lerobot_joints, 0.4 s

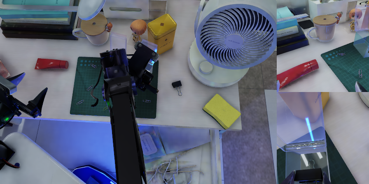R joints 45 139 119 -35 24 42, 464 81 70, 64 8 -76, 0 -99 -11, 31. L joints 1 2 0 -10 -3 2, 233 312 115, 97 6 -24, 5 -100 -2, 88. Camera 219 -117 735, 26 23 -94, 57 -82 -5
{"right_j1.pos": 44.7, "right_j2.pos": 138.9, "right_j3.pos": 118.6, "right_j4.pos": -35.1, "right_j5.pos": 23.6, "right_j6.pos": 41.9, "right_grip.pos": 35, "left_j1.pos": 1.0, "left_j2.pos": 2.3, "left_j3.pos": 0.3, "left_j4.pos": -10.3, "left_j5.pos": -3.0, "left_j6.pos": 1.7, "left_grip.pos": 100}

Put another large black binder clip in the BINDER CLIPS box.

{"right_j1.pos": 44.8, "right_j2.pos": 138.4, "right_j3.pos": 118.2, "right_j4.pos": -34.9, "right_j5.pos": 23.5, "right_j6.pos": 41.9, "right_grip.pos": 0, "left_j1.pos": 1.0, "left_j2.pos": 2.3, "left_j3.pos": 0.3, "left_j4.pos": -10.3, "left_j5.pos": -3.0, "left_j6.pos": 1.7, "left_grip.pos": 100}
